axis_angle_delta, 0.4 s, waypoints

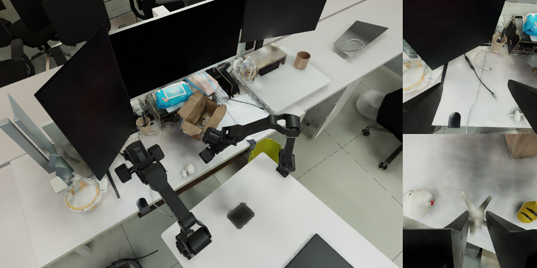R 302 -42 57, 40 27 -88, 19 -96 -21, 19. L 352 298 300, 75 -3 -66, -2 -100 2, 85. Camera -224 422 1230, 45 -36 -82, -62 -78 0

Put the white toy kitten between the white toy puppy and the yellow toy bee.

right position: 1.2 1.4 -1.8; rotation: -0.68 0.74 0.03 8.9; gripper: 1.3
left position: 0.0 0.0 0.0
